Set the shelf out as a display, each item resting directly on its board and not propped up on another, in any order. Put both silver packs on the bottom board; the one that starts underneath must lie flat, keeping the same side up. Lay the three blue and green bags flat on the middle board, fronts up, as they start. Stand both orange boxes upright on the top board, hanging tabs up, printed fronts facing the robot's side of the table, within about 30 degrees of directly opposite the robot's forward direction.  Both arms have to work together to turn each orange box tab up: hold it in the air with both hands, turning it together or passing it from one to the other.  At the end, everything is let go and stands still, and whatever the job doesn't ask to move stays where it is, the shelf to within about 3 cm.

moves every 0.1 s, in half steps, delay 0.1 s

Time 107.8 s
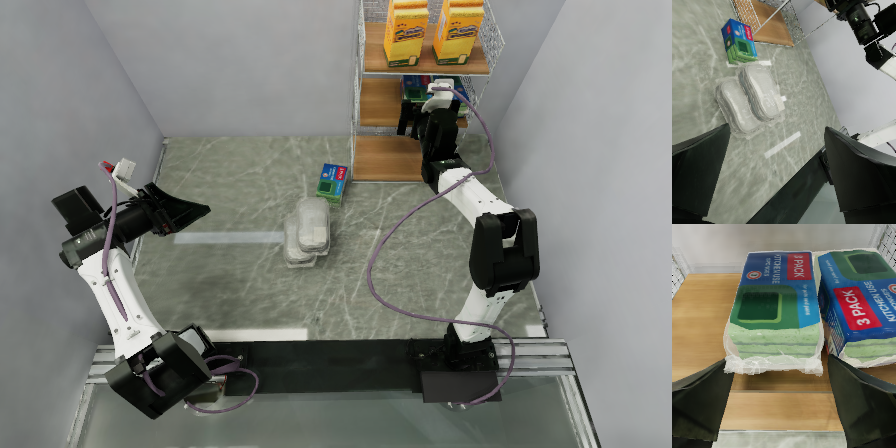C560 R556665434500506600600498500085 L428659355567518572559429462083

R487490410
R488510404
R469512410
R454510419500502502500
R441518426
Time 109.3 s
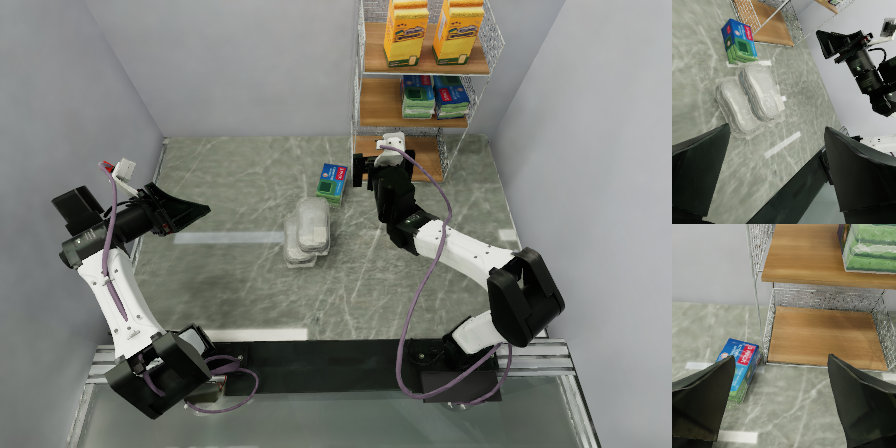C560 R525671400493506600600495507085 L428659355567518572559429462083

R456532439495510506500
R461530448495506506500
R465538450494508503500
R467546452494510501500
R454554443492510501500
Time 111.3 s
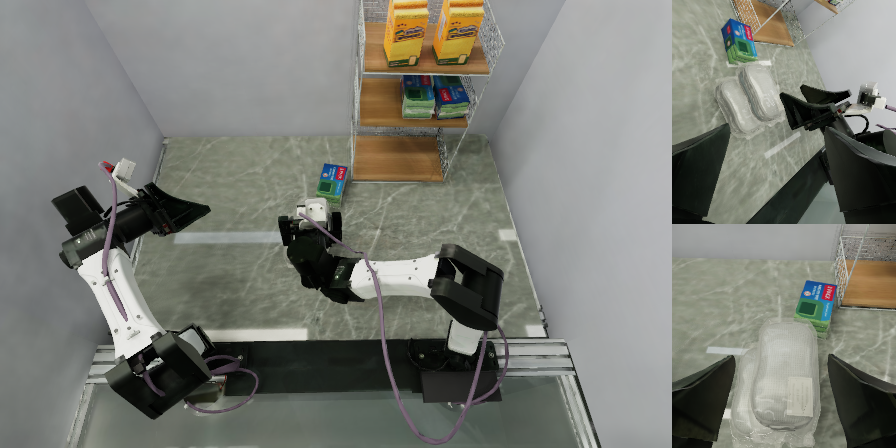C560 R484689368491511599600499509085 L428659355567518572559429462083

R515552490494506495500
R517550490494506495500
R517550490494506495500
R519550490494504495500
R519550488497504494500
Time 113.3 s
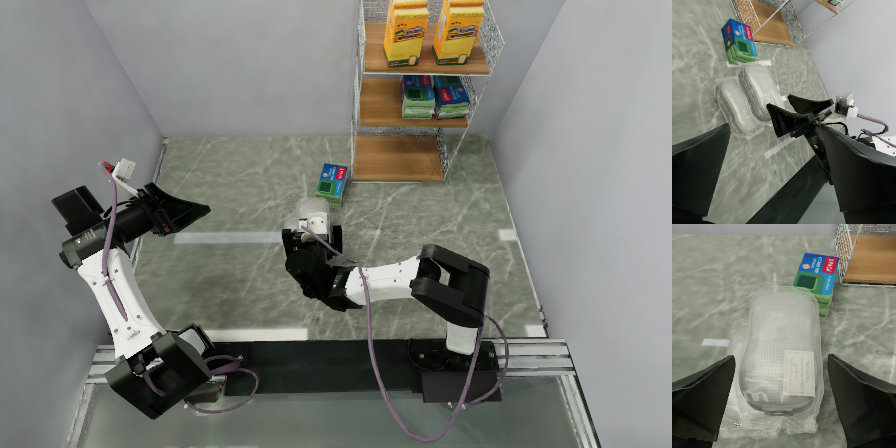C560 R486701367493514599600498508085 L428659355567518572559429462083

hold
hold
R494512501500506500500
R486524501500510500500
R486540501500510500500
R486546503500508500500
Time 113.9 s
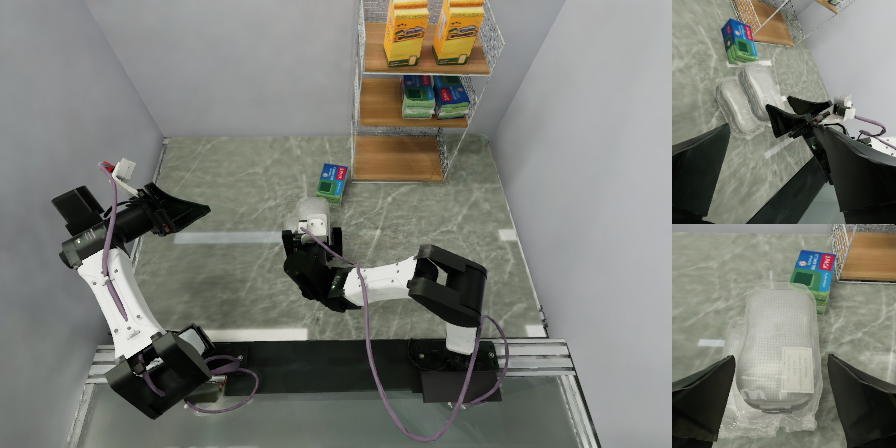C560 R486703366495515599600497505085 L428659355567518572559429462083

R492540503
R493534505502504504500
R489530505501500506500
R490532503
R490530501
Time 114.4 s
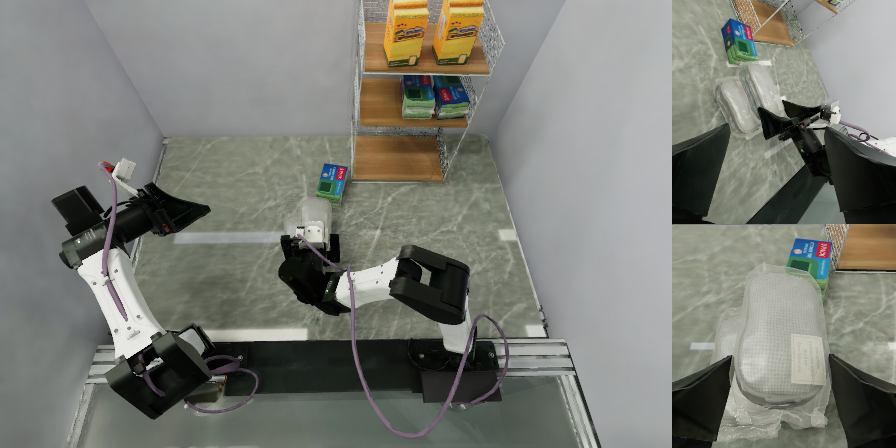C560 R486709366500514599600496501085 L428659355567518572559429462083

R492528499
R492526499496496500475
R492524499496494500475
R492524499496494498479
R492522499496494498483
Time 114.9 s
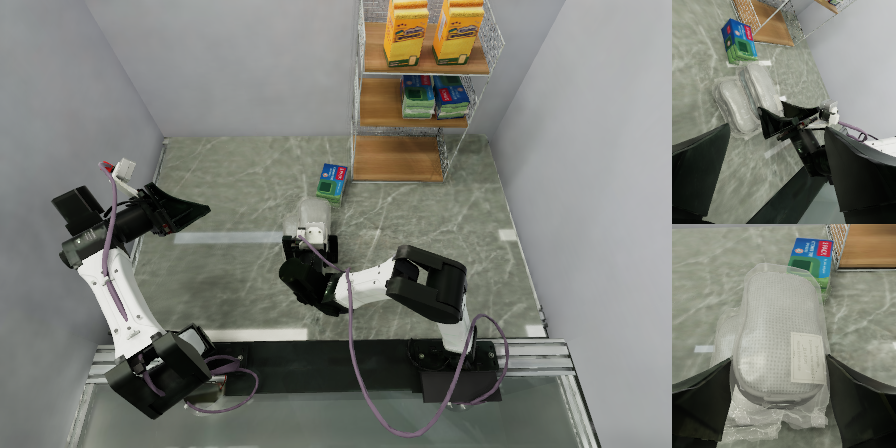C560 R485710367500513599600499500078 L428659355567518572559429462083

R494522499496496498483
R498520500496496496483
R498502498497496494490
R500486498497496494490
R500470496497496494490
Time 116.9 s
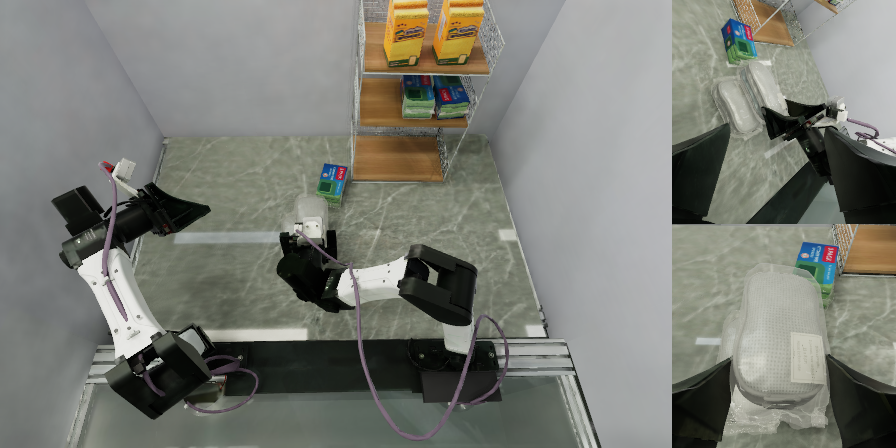C560 R484705366497516599600496504078 L428659355567518572559429462083

R504496502
R504498502
R502498500
hold
hold
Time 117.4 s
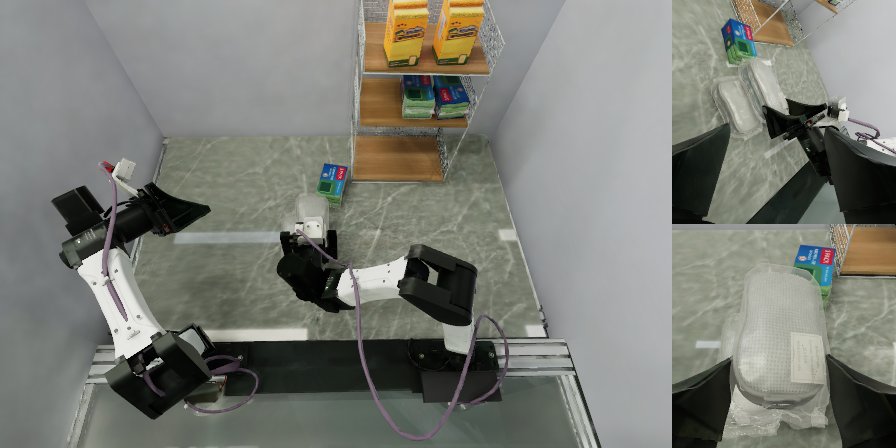C560 R485704366498515599600497502078 L428659355567518572559429462083

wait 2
R500504500
R500504500
R525486509
R548470517500502500490
R576474526
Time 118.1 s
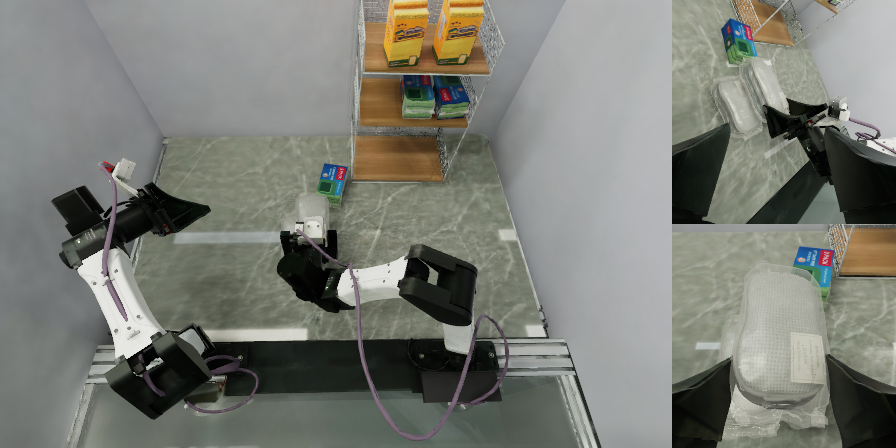C560 R485704366498514599600497502078 L428659355567518572559429462083

R589484533
R593508536
R562520525496494496490
R556520522496492496490
R556514524496490500490
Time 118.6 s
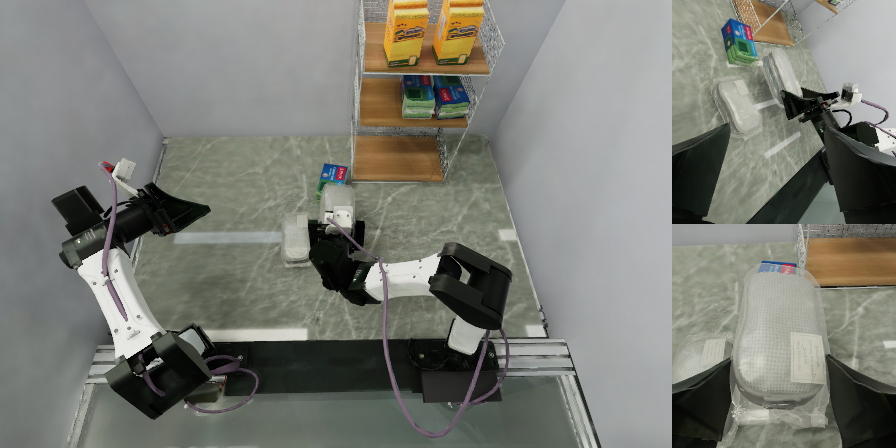C560 R502700372503513599600498497078 L428659355567518572559429462083

R575516530498492500490
R560510526498494502490
R556510524498492502490
R554514524498488502490
R572518526498488500490
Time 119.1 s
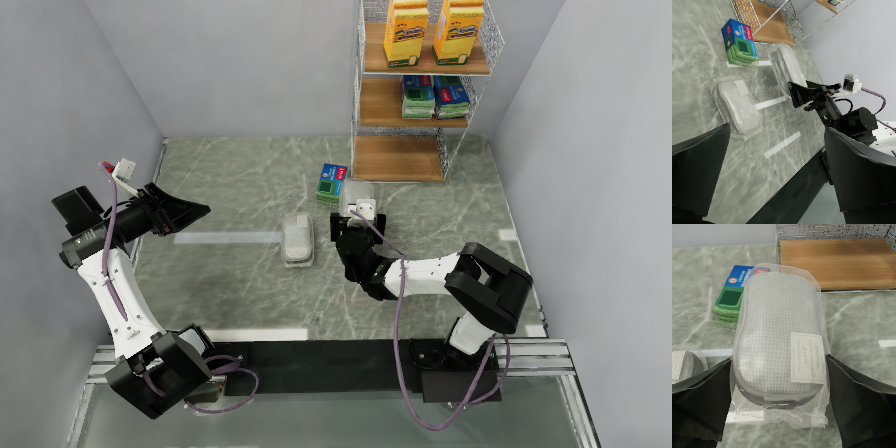C560 R515701376504514599600498497078 L428659355567518572559429462083

R556514524498492500490
R550512523500490502490
R548512523500488502490
R568518525498488502490
R556512522500490502490
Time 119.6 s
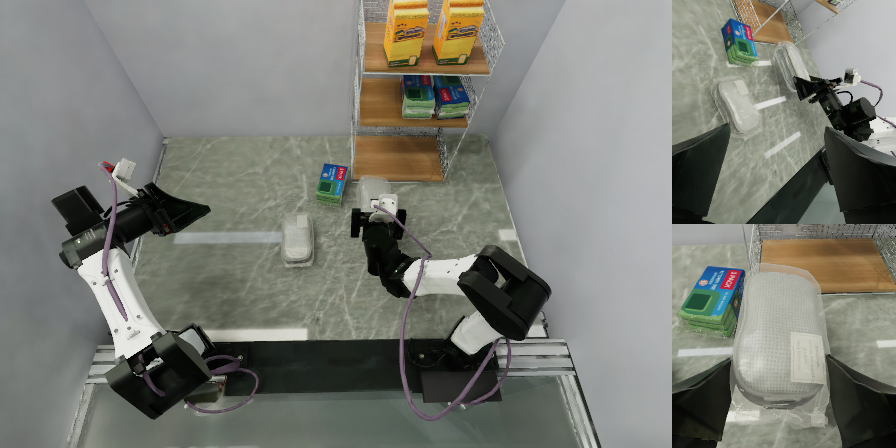C560 R529704381504515599600497496078 L428659355567518572559429462083

R548508521500488502490
R546510521500486502490
R562516525500486502490
R552512520500488502490
R544510519502486502490
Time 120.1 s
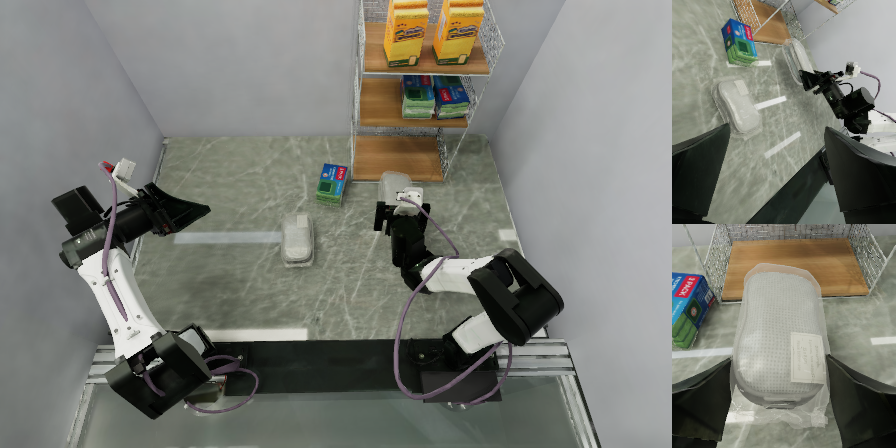C560 R545705387507516598600497493078 L428659355567518572559429462083

R542508518502484502490
R558508524502484502490
R548508519502488502490
R542508522502486502490
R539512526502484502490
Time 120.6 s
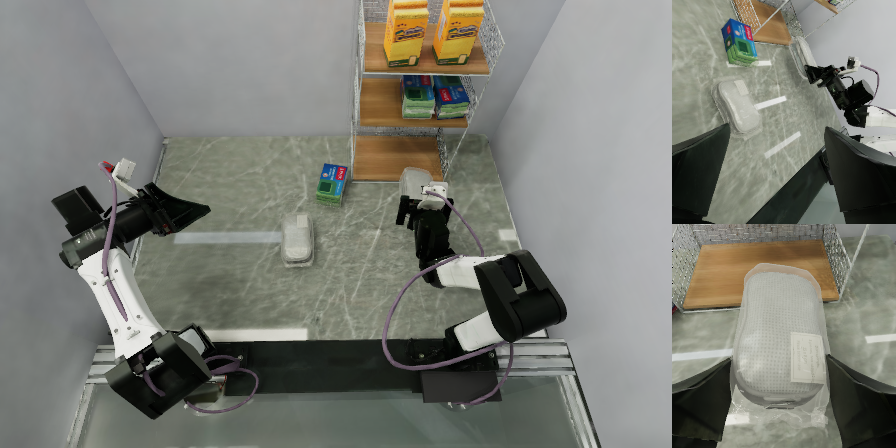C560 R559706392508516598600498492078 L428659355567518572559429462083

R547518531500484502490
R547524551500486502490
R525518569502484502490
R501504570504482502490
R488496579508484503490
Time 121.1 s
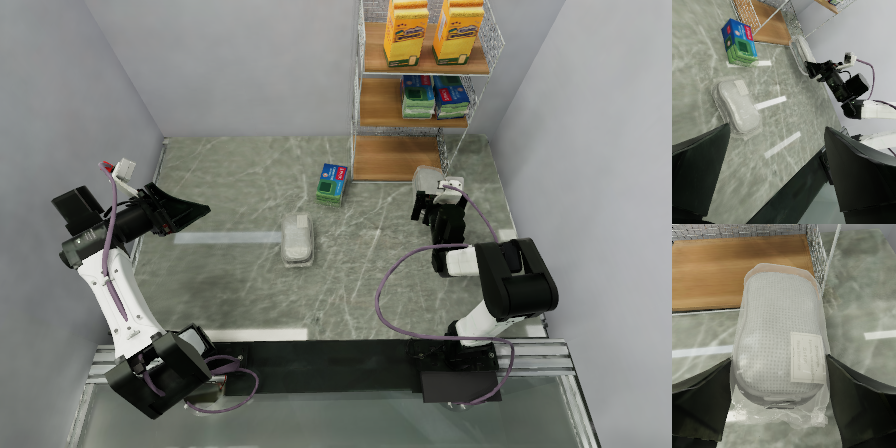C560 R570711399508519598600498493078 L428659355567518572559429462083

R485494585508486501490
R487500583508488501490
R491508586504490500490
R495510586504492502490
R496508580504492502490
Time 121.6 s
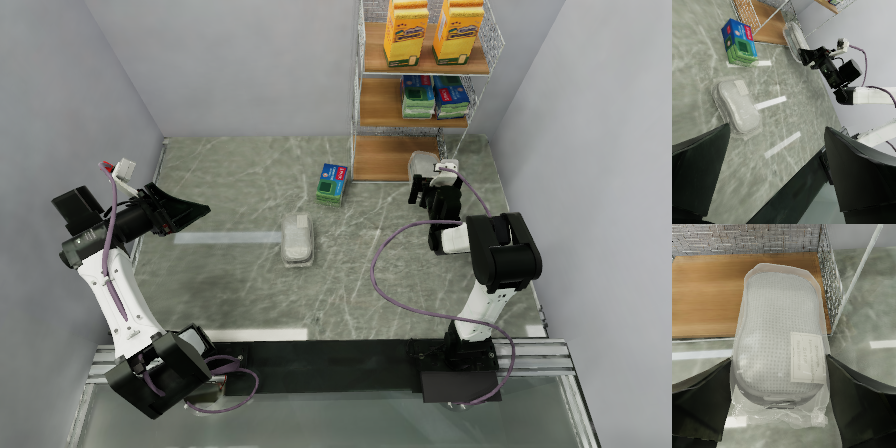C560 R569711414504517598600498496078 L428659355567518572559429462083

R495514582502492502490
R497524582498492502490
R496526576498492502490
R498532578496492502490
R498538578494492501490
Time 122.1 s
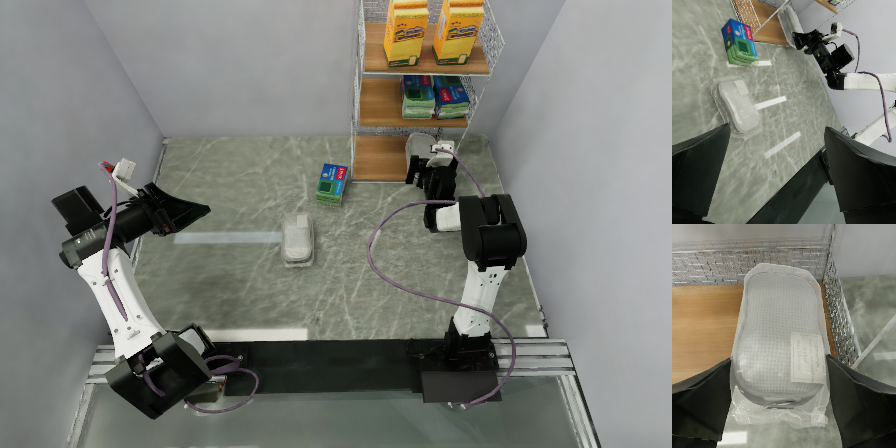C560 R568711431504513599600499496078 L428659355567518572559429462083

R499534570494494501490
R498540558494494501490
R499546544492494501490
R500550542492494501490
R500552542494494501490
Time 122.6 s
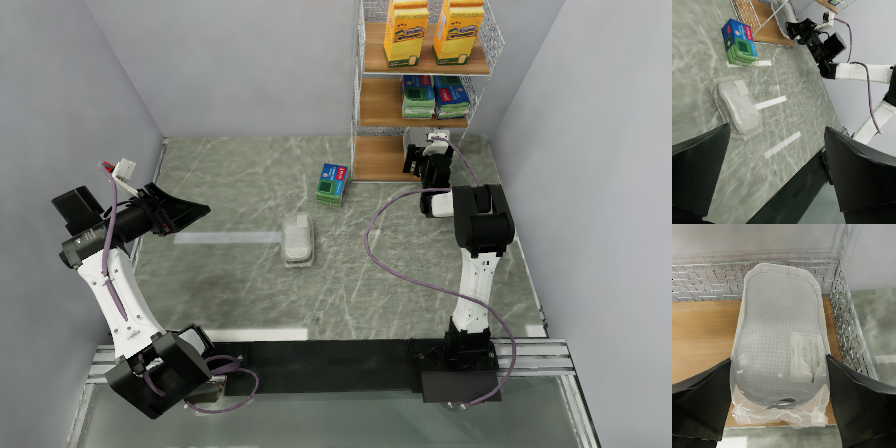C560 R568714443504513599600499496078 L428659355567518572559429462083

R501544528494492501514
R500534516496492502508
R501524506496492502507
R500522504496494502500
R500522504496494502500
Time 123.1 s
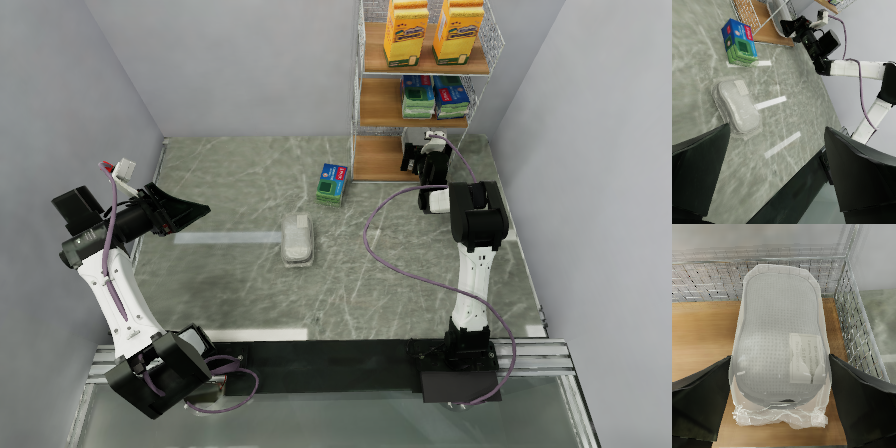C560 R568717447504514599600499497085 L428659355567518572559429462083

R500522504496494502500
R500522502496494500500
R500522500496496500500
R499548486
R499572472
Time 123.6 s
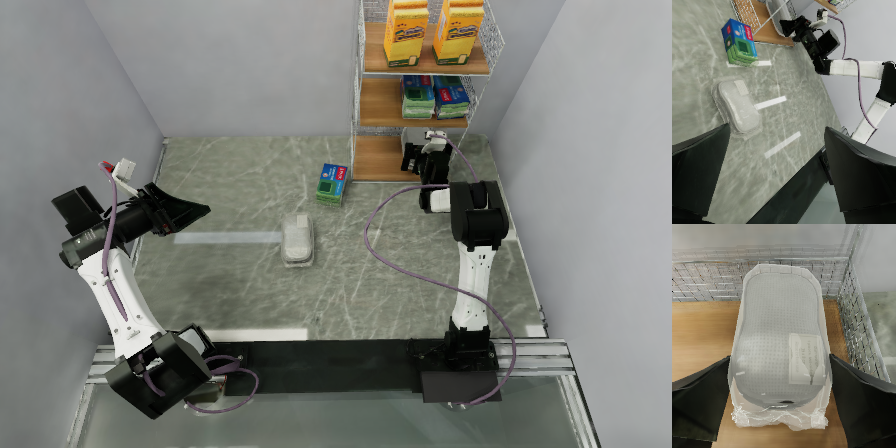C560 R568718448501514599600499499085 L428659355567518572559429462083

R500582466
R501574436492500499500
R501554412490502499500
R502506408
R500498424
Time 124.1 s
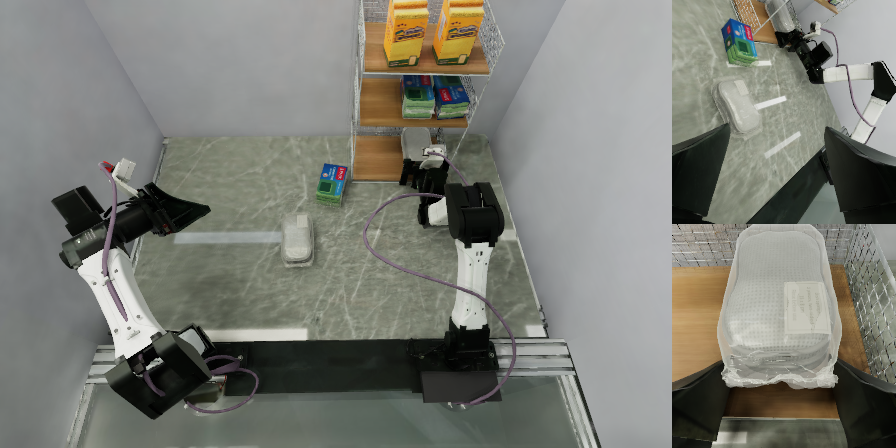C560 R568728440500514599600500500085 L428659355567518572559429462083

R499490434
R500484444
R500480442
R501476450
R500474458
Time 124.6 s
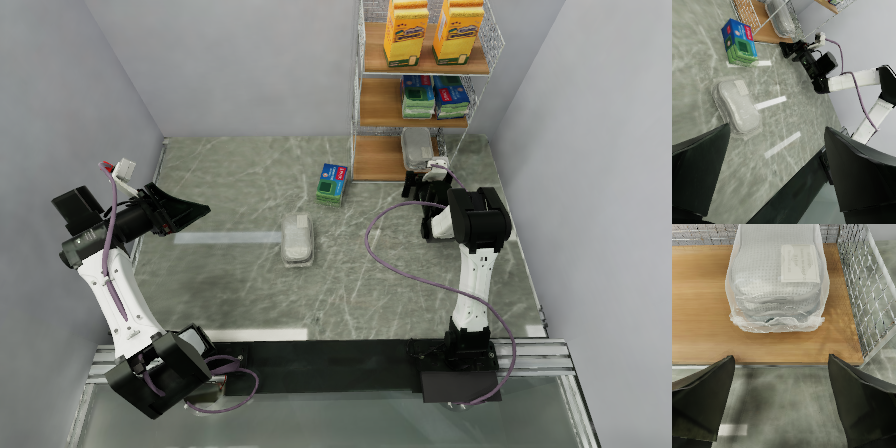C560 R569729429500517599600500500085 L428659355567518572559429462083

R499464468
R499456474506502501500
R499452476508502501500
R498454478508502501500
R499456476508502501500
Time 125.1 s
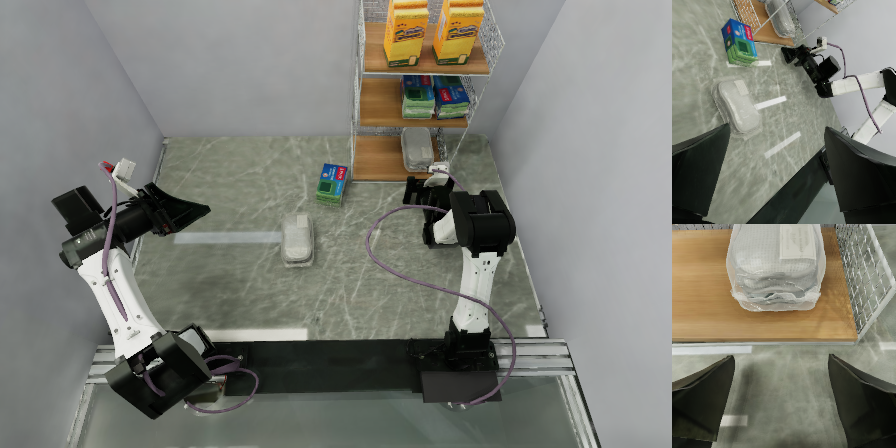C560 R569729424500519598600499500085 L428659355567518572559429462083

R498460482508502501500
R497462486508502501500
R497462492508502501500
R497462492508502501500
R497462492508502501500
R497464492508502501500
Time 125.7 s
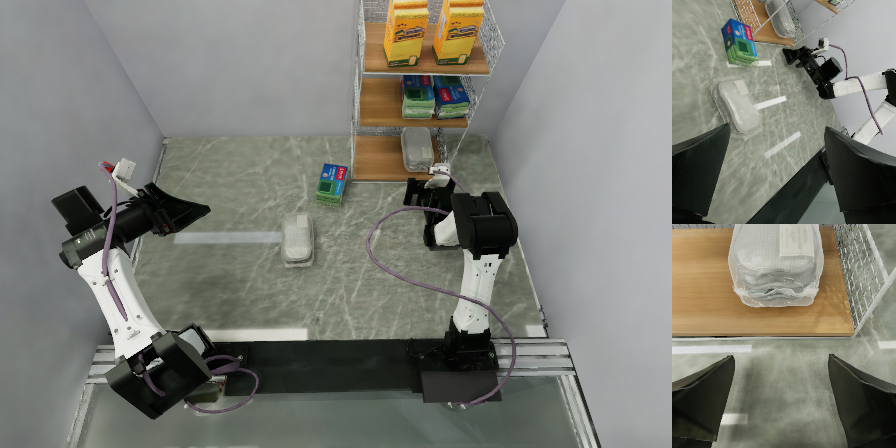C560 R569728422500520598600499500085 L428659355567518572559429462083

R497466494508502501500
R496478498506502501500
R498492498
hold
hold
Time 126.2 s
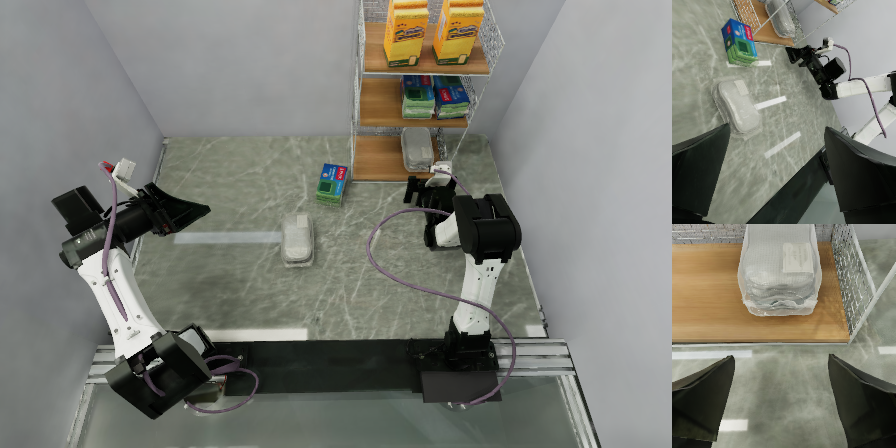C560 R568724421500517599600499500085 L428659355567518572559429462083

hold
hold
hold
hold
R500504500
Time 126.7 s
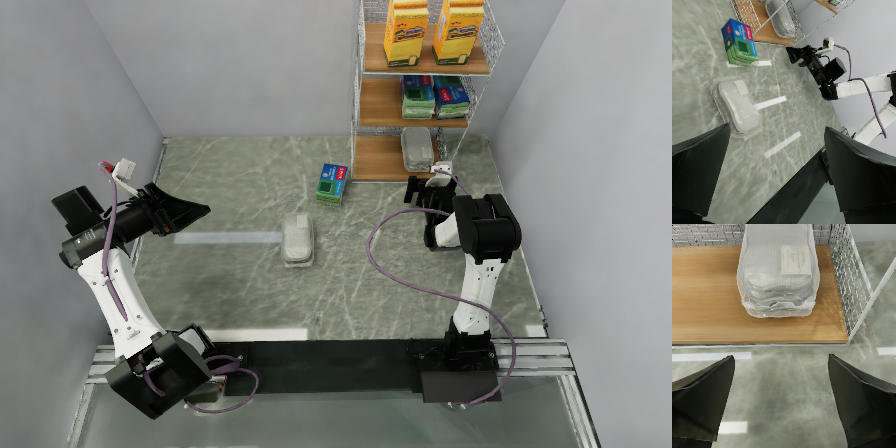C560 R569723421501516599600499499085 L428659355567518572559429462083

R500504500
R475498485
R451492469
R428486454
R443476468
R449468471
R455472469504504502500
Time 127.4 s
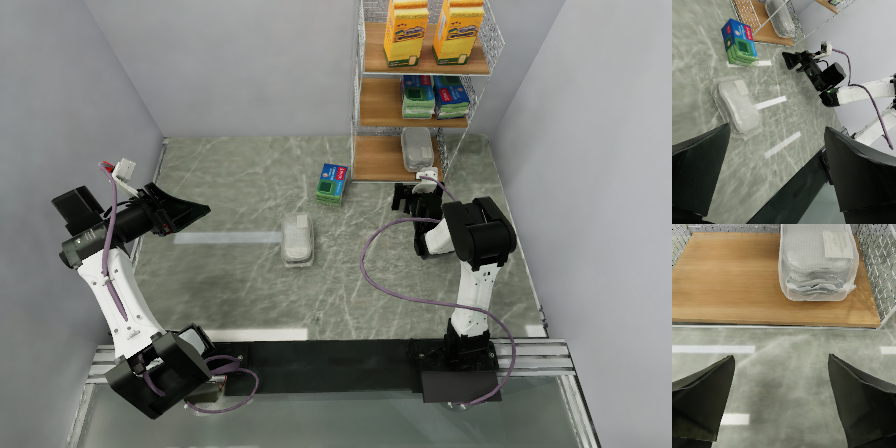C560 R557723415497517598600498503085 L428659355567518572559429462084

R444478456
R453480467
R451480467
R453484465500506502500
R444488454498506502500
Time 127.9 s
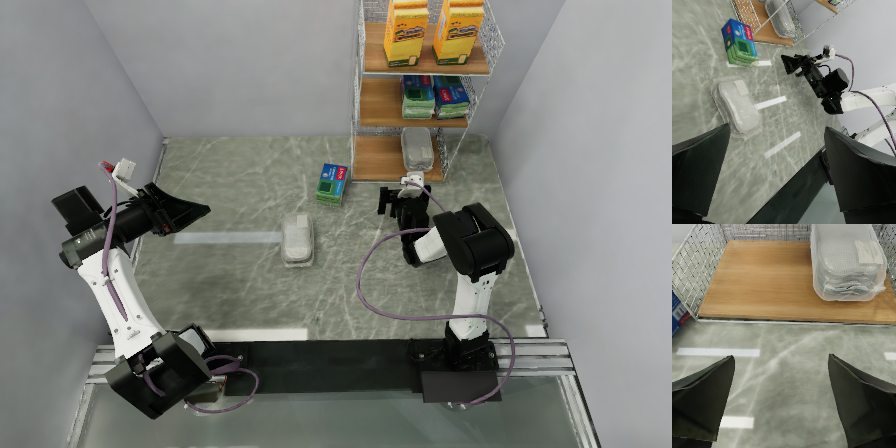C560 R546718409496514599600498504085 L428659355567518572559429462084

R454494463496504502500
R456494463494506499500
R460498462492508499500
R447498452492508499500
R456500461492504499500
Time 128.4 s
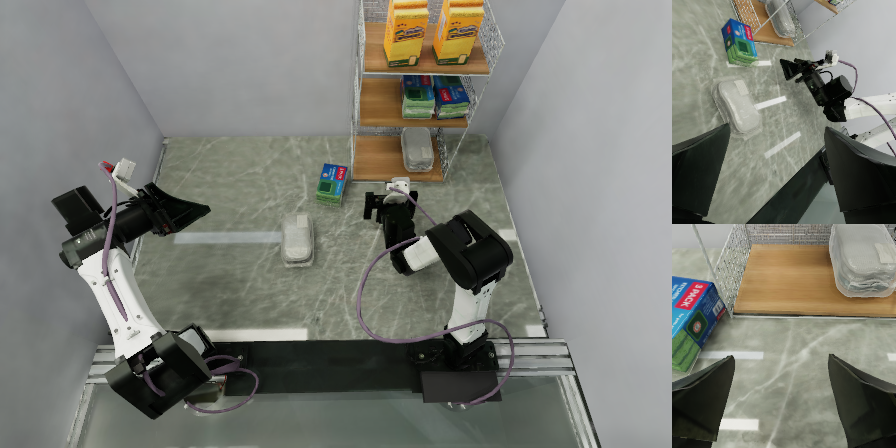C560 R534714401496512599600499504085 L428659355567518572559429462084

R460502462492506497500
R462502462492508497500
R448498456492508497500
R453496465494504497500
R453490469496506500500
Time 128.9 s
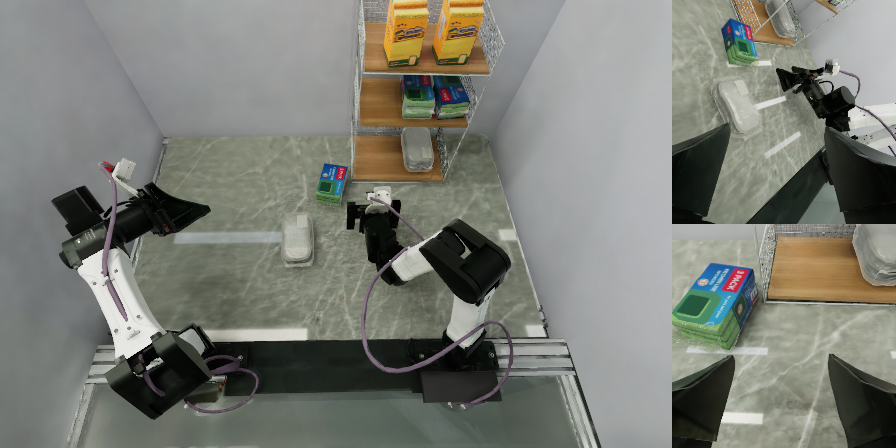C560 R522713392494514599600498506085 L428659355567518572559429462084

R455484473498508500500
R439478466498508500500
R447482470
R451482471496506500500
R455486469496508498500
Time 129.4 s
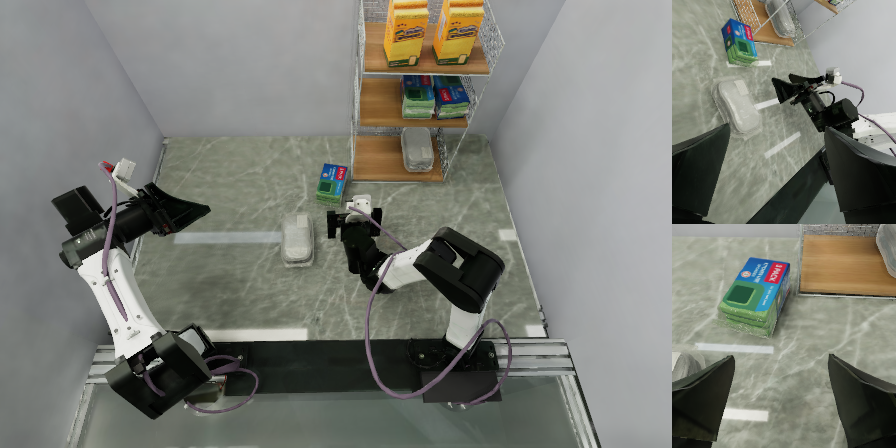C560 R510710385492513599600499508085 L428659355567518572559429462084

R441482464496508498500
R451484469496506498500
R451488469496506496500
R455494469495508493500
R442492462495508493500
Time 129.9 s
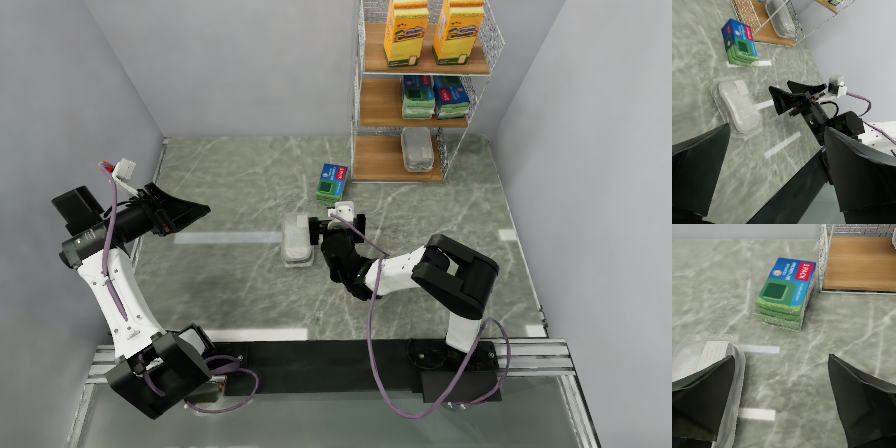C560 R499706378492513599600500508085 L428659355567518572559429462084

R451498467495504493500
R451510465495506489500
R457520467493508487500
R440514460493508487500
R453512467493504487500
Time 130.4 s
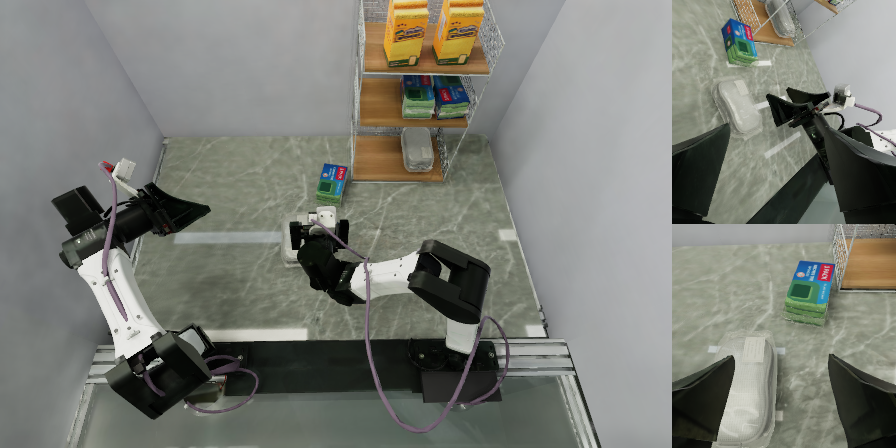C560 R487701371492512599600503507085 L428659355567518572559429462084

R453522465495504487500
R461536470495506485500
R461540472495506485500
R472552477495502485500
R491554487497502488500
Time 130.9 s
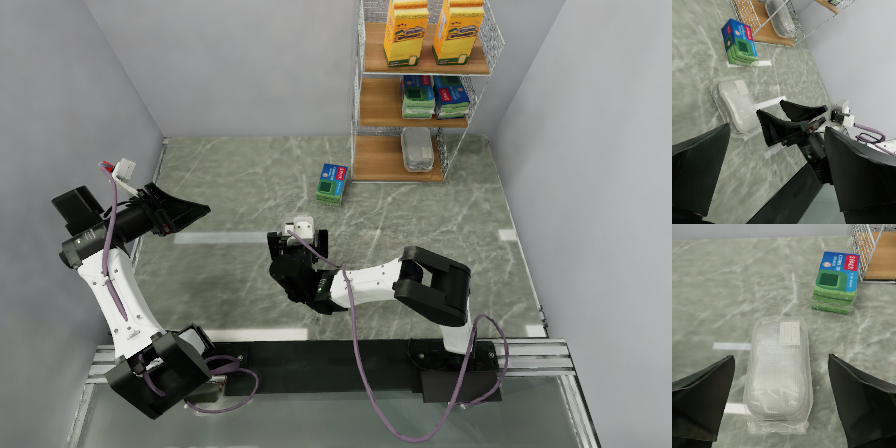C560 R476702364491513599600503509085 L428659355567518572559429462084

R504558500497504488500
R506556503499504490500
R508552503499504492500
R510548501499502492500
R510546501499502492500
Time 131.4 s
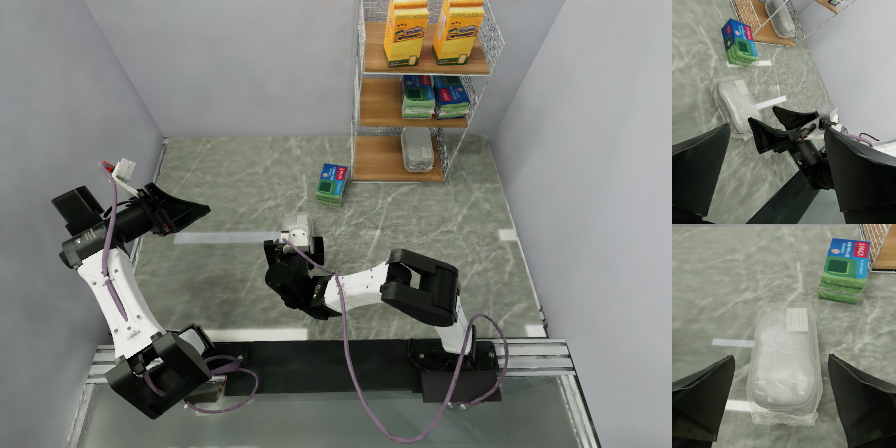C560 R474708363490513599600501510085 L428659355567518572559429462084

R508546501499502490500
R508548501497502490500
R508546501497502488500
R510540501497502488500
R508534501497502488500
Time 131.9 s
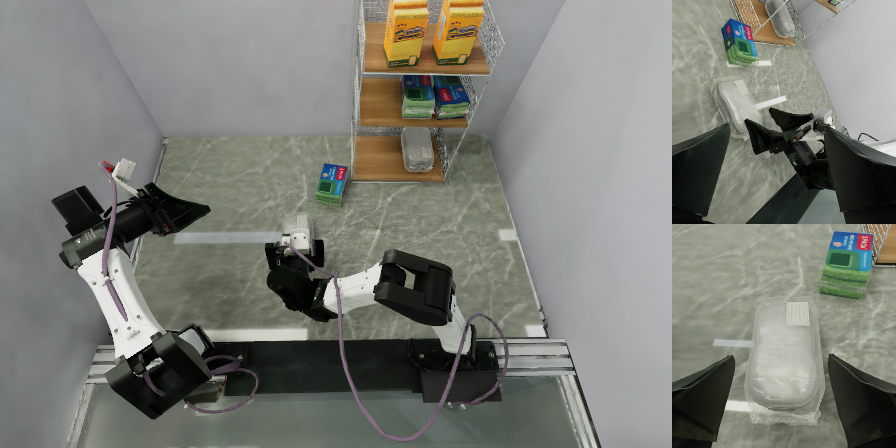C560 R474711363490513599600502510085 L428659355567518572559429462084

R510532501497502488500
R510532499497502488500
R510532499497502488500
R510532499497502488500
R510530499497502488500
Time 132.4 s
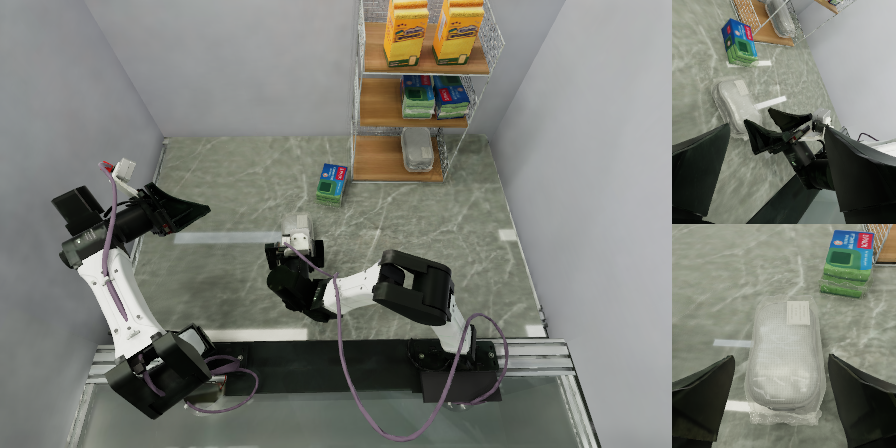C560 R474712363490513599600502510085 L428659355567518572559429462084

R510520501499502490500
R508510501499502494500
R506504501
R504502500
hold
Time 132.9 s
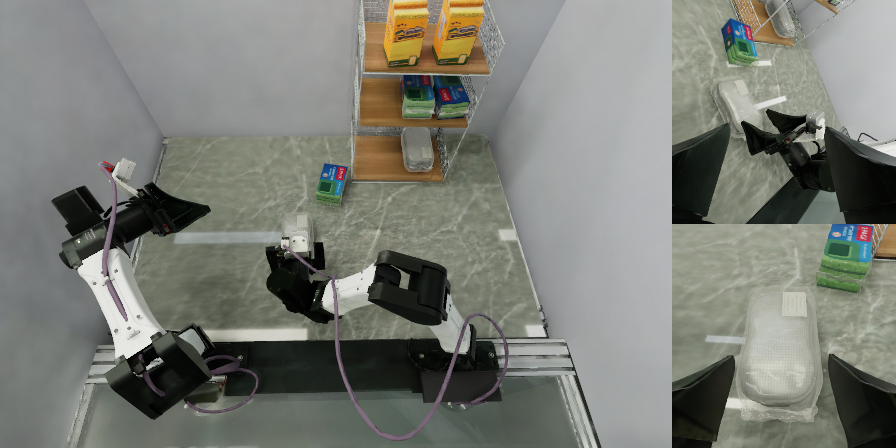C560 R475715363491515599600498509085 L428659355567518572559429462084

hold
hold
hold
hold
R492512503500504502500
R483526506500508502500
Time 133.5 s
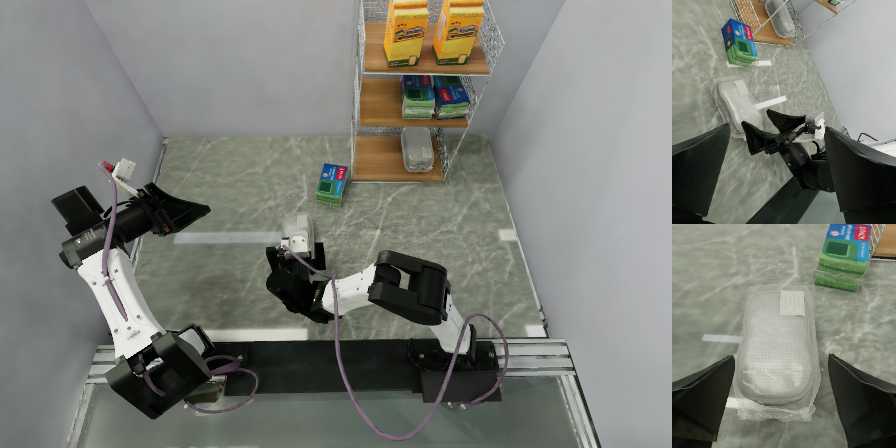C560 R475715363492515599600497509085 L428659355567518572559429462084

R481542508500508502500
R481546508502506502500
R487542505
R488538503501502506500
R486528503501500508500
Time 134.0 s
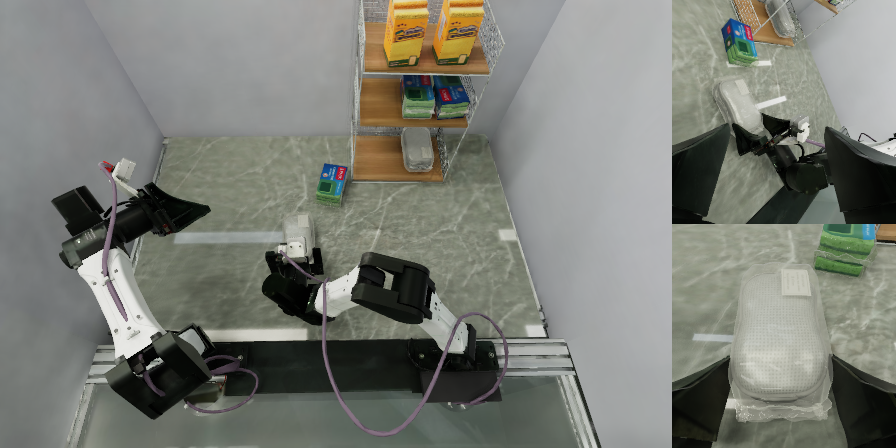C560 R475724364496515599600494505085 L428659355567518572559429462084

R486526501501498506500
R486518501499498506500
R486512501
R486504499500496504475
R486500499500496504475
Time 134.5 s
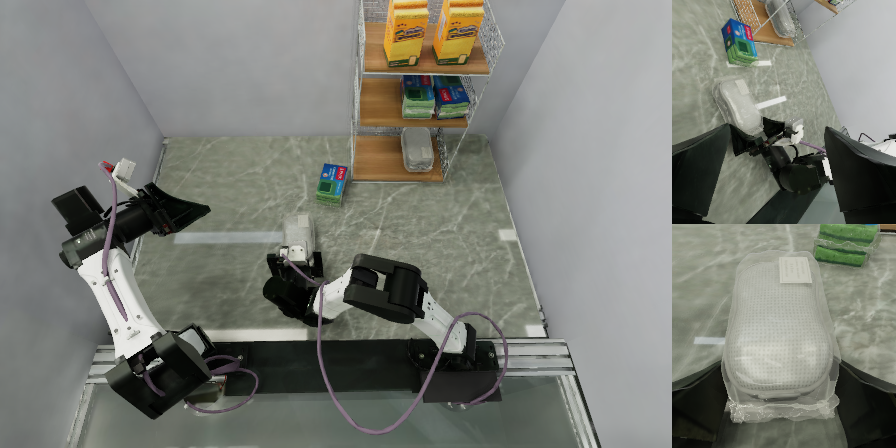C560 R475728364497514599600496503083 L428659355567518572559429462084

R486500501500496502480
R486500501500496502485
R486500501500496502485
R488500499500496502485
R490484499
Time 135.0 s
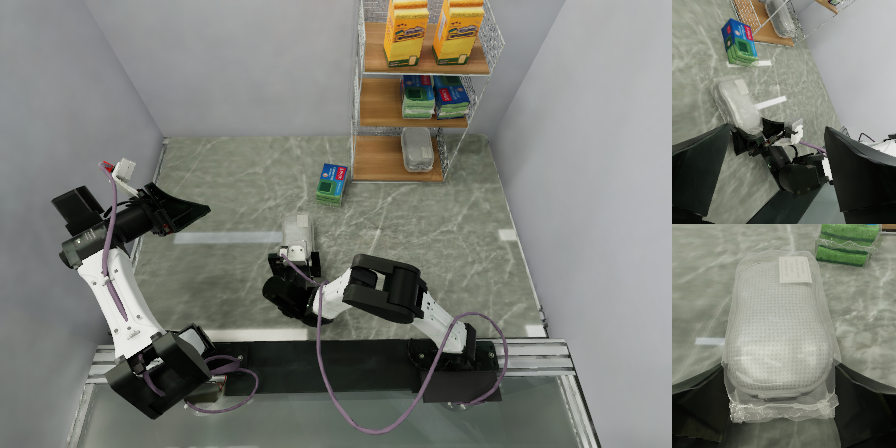C560 R474728364497514599600497503077 L428659355567518572559429462084

R494468497
R494454497
R494438497
R496438498
R496442498
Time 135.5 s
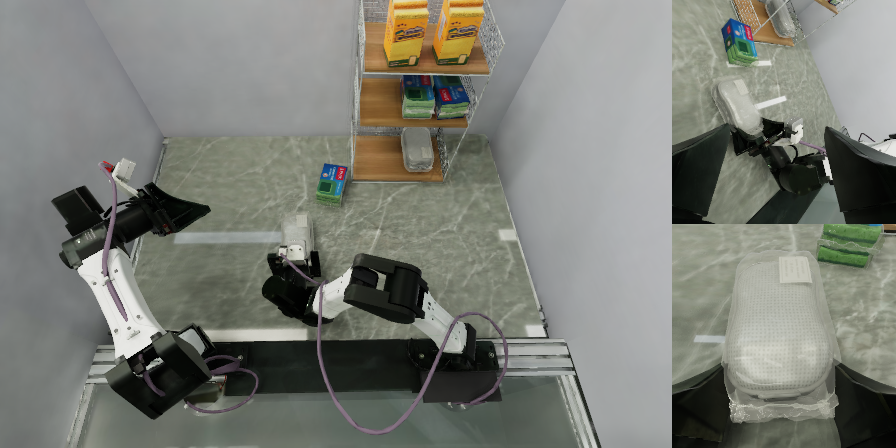C560 R474727364496515599600495504077 L428659355567518572559429462084

R496450500
R496458500
R496460500
R496460500
R496460500501500506490
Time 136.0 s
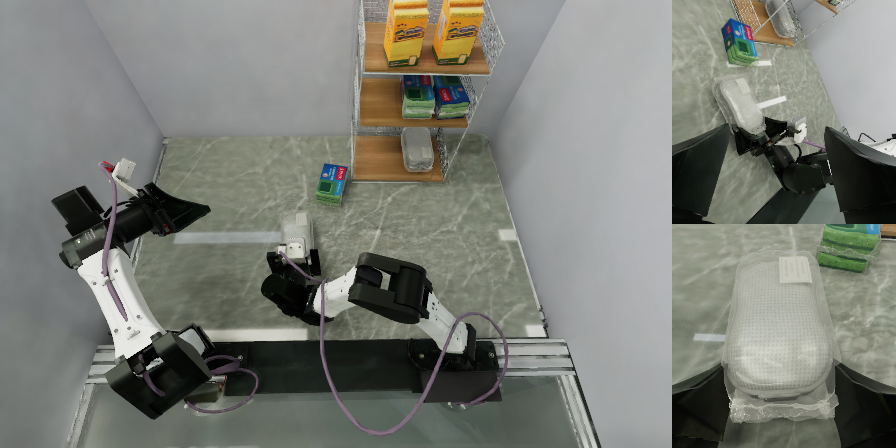C560 R474725364496516599600495505076 L428659355567518572559429462084

R496470500
R496486500
hold
R502510498
R502510498
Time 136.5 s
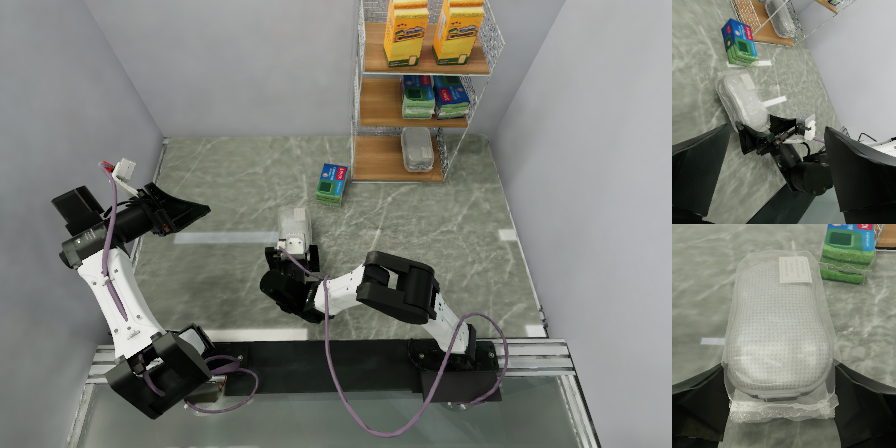C560 R473719364495515599600498505076 L428659355567518572559429462084

R502508498
R502508498
R502508500
R502508500
R502508500
R502508500
R502508500
R506462501
R508418503500504500490
R531404515
R549394529501506506490
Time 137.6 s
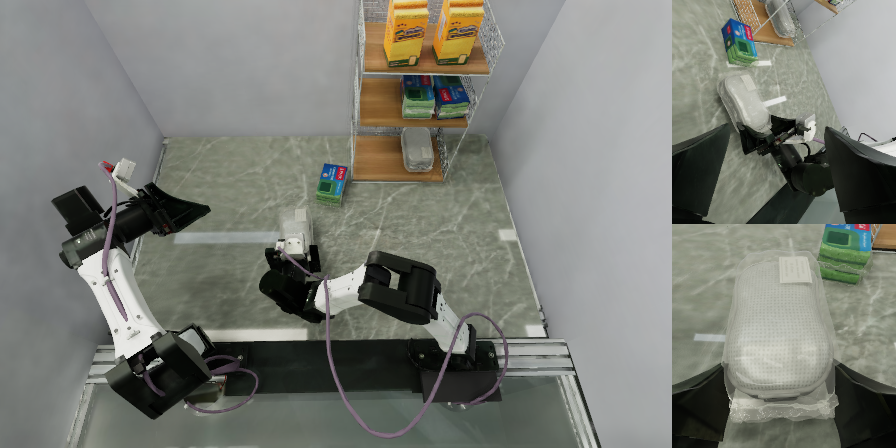C560 R474718364496516599600494505076 L428659355567518572559429462084

R559414536503506508490
R580456543
R588488545499502492490
R590492546499500494490
R563478537
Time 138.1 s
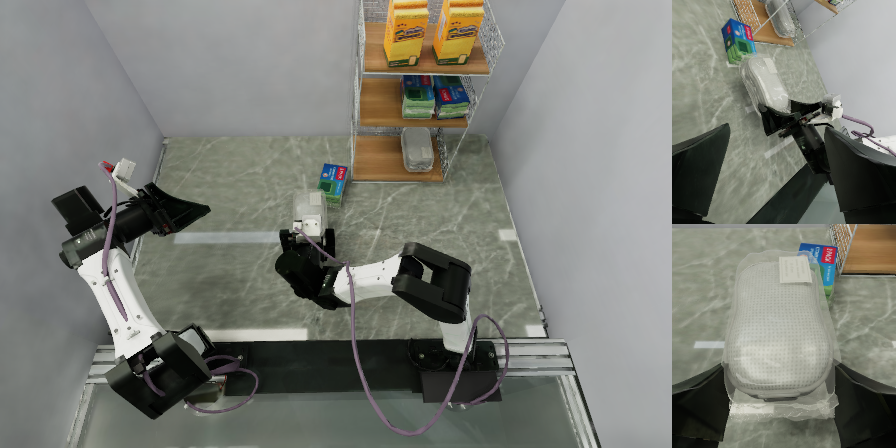C560 R486707369499516599600496501076 L428659355567518572559429462084

R559468536503496506490
R558468538505496509490
R576478542503496506490
R560478538503498506490
R558480538505498507490
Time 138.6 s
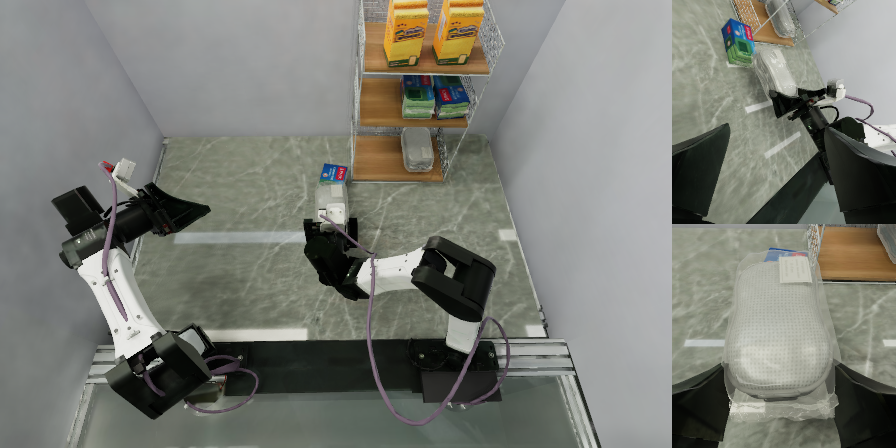C560 R500706376501517598600495500076 L428659355567518572559429462084

R555484536505496507490
R570492539506494505490
R557488536506496505490
R556486538507496507490
R550488537509494509490
